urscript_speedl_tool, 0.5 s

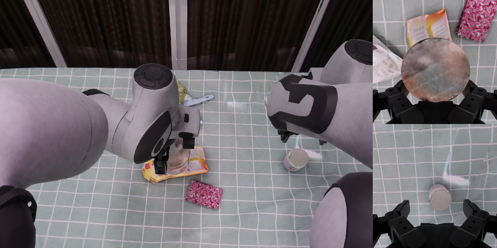R 289 769 402, -3 100 2, 100 3 -6, 85. L -57 818 385, 0 100 0, -5 0 -100, 76. Camera 887, 0 86 50, 100 0 0

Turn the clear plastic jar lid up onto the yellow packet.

speedl(in_tool([-0.001, 0.002, 0.000, -0.01, 0.00, 0.01]), a=5) # right
rq_move(0) # right
speedl(in_tool([0.000, 0.000, 0.000, 0.00, 0.00, 0.00]), a=5) # left
rq_move(140) # left
